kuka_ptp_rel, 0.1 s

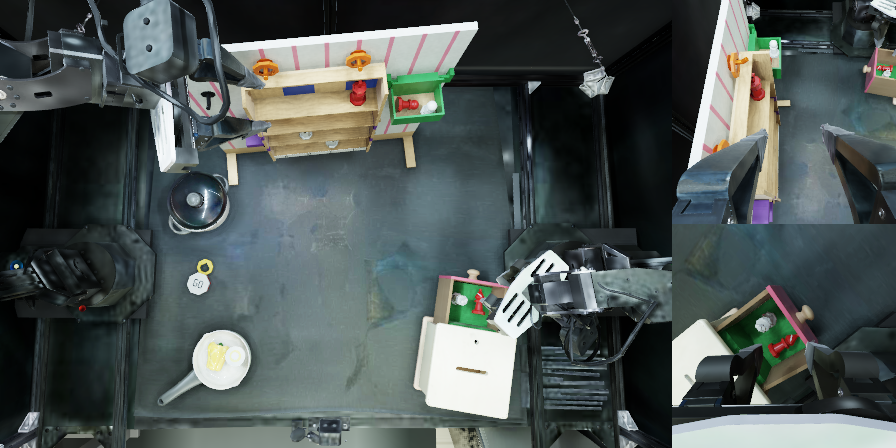R joints 6 -41 50 5 72 -130, -31 -294 155, -9 12 -99, 70 -70 -14, 40. L joints 37 -12 -10 -26 61 31, 192 79 434, 12 -82 -56, -99 -14 -2, 39. Camera 15 -2 855, 11 -1 -99, 0 -100 1

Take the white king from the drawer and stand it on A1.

R: PTP_REL {A1 4.08, A2 -0.39, A3 0.29, A4 -2.80, A5 -0.28, A6 1.65}
R: GRIP(40.4)
L: GRIP(39.1)
